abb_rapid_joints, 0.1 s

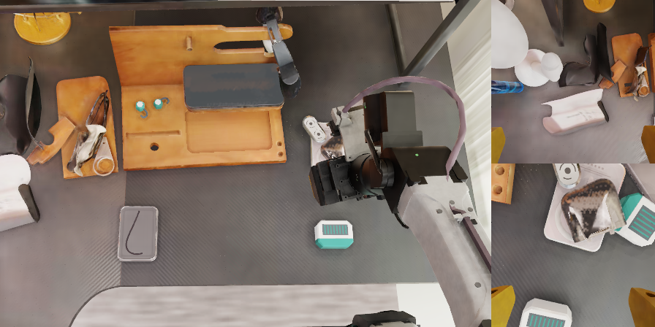R joints 3 73 46 -45 1 -12, 262 -261 91, 30 1 -95, 25 -97 7, 78. L joints 14 76 97 -84 7 11, 271 324 314, 47 0 -88, 3 -100 1, 94. Camera 2 -4 870, 33 -12 -94, -3 -99 11
T_ROB_R: MoveAbsJ [3.4,73.4,46.1,-45.3,0.8,-12.1], vmax, fine, tool0;
T_ROB_R: g_MoveTo 77.8;
T_ROB_L: MoveAbsJ [13.9,76.4,97.4,-83.8,6.7,10.8], vmax, fine, tool0;
T_ROB_L: g_MoveTo 94.0;

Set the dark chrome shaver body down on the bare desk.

T_ROB_R: MoveAbsJ [-1.2,83.3,51.0,-36.0,-6.2,-35.3], vmax, fine, tool0;
T_ROB_R: g_MoveTo 78.4;
